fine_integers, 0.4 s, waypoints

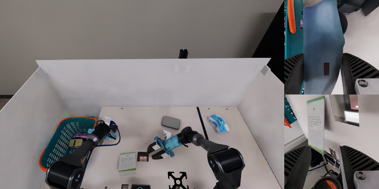R 217 -14 239, -18 79 -59, -23 -61 -76, 37. L 327 295 237, 35 30 -89, -6 -94 -34, 45. Camera -128 9 1074, 70 3 -71, 2 -100 -3
21729,-1391,23905,-22108,1629,3330,3744,32738,29452,23652,-27654,1648,-4822,4480

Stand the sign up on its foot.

19520,3665,21715,-20278,2230,5576,3648,33234,27306,24986,-25069,2249,-5569,0
